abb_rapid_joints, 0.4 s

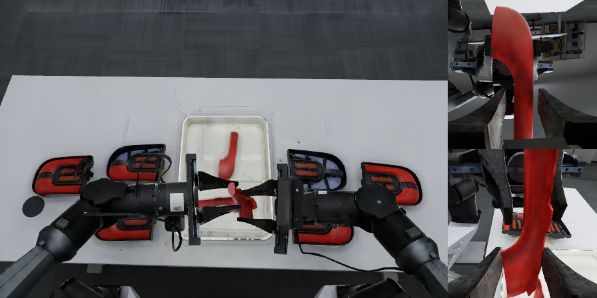R joints 19 62 -34 82 57 -117, 166 -35 259, 13 92 -37, 99 -9 14, 43. L joints -26 67 -38 -98 57 -63, 170 -7 308, 8 -99 -14, 99 7 9, 35. Camera 1 -2 856, 43 1 -90, 0 -100 -2
T_ROB_R: MoveAbsJ [18.9,62.4,-34.0,81.9,57.3,-116.7], vmax, fine, tool0;
T_ROB_R: g_MoveTo 43.5;
T_ROB_L: MoveAbsJ [-25.8,66.7,-38.5,-98.3,57.4,-63.2], vmax, fine, tool0;
T_ROB_L: g_MoveTo 35.3;

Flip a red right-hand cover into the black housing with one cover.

T_ROB_R: g_MoveTo 30.4;
T_ROB_L: MoveAbsJ [-25.8,66.7,-38.3,-98.3,56.4,-63.1], vmax, fine, tool0;
T_ROB_L: g_MoveTo 36.2;
